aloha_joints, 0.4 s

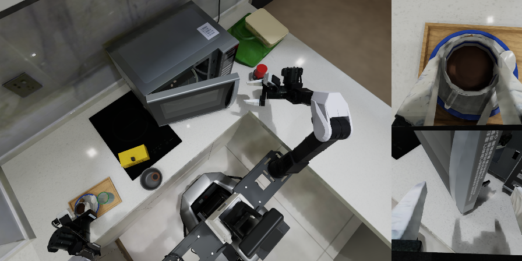R joints -37 101 -48 -4 64 -46, 347 -399 205, 78 54 -31, 57 -82 0, 89. L joints 23 134 -54 -37 -24 16, 461 468 45, 81 -8 -59, -10 -99 0, 52. Camera 164 69 926, 26 -23 -94, -66 -75 0
[0.396, 2.335, -0.951, -0.653, -0.422, 0.274, 0.51, -0.653, 1.768, -0.840, -0.074, 1.115, -0.796, 0.88]

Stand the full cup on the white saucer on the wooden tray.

[0.393, 2.336, -0.944, -0.663, -0.421, 0.274, 0.68, -0.653, 1.768, -0.840, -0.074, 1.115, -0.796, 0.89]
